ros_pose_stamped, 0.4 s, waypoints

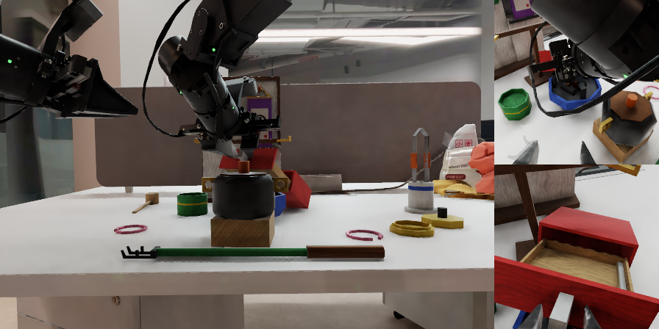R 521 10 122, 81 -28 -52, -32 -95 1, 27. L 366 160 180, 70 -67 -26, -69 -72 0, 28. Camera -32 -14 118, 100 3 -3, 3 -100 -2
right_pose: {position: {x: 0.5210, y: 0.0101, z: 0.1216}, orientation: {x: 0.861, y: -0.142, z: 0.481, w: 0.084}}
right_gripper: {position: 0.0269}
left_pose: {position: {x: 0.3665, y: 0.1595, z: 0.1800}, orientation: {x: 0.736, y: -0.298, z: 0.565, w: 0.226}}
left_gripper: {position: 0.0279}

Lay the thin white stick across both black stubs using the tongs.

right_pose: {position: {x: 0.5221, y: 0.0121, z: 0.1202}, orientation: {x: 0.864, y: -0.138, z: 0.479, w: 0.078}}
right_gripper: {position: 0.0260}
left_pose: {position: {x: 0.3668, y: 0.1596, z: 0.1799}, orientation: {x: 0.736, y: -0.298, z: 0.564, w: 0.225}}
left_gripper: {position: 0.0283}
